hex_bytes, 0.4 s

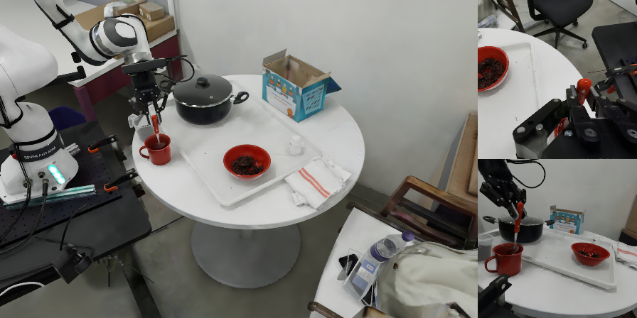R -269 661 875, 26 70 -67, -93 1 -36, 17. Camera 855, 0 69 73, 100 0 0

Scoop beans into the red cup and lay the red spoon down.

802800804800800800FFF
